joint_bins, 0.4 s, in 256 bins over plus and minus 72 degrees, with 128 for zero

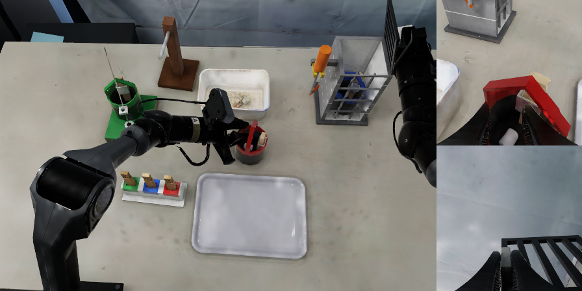R joints -1 96 -58 6 -32 70, 506 -315 312, 100 -6 0, -2 -29 -96, 8. L joints -22 122 -72 88 -43 -56, 408 -16 93, 27 -82 -50, -95 -31 0, 26. Camera -3 4 850, 44 5 -90, 5 -100 -3

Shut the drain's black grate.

137 130 128 134 132 83 15 128 128 128 129 128 128 69
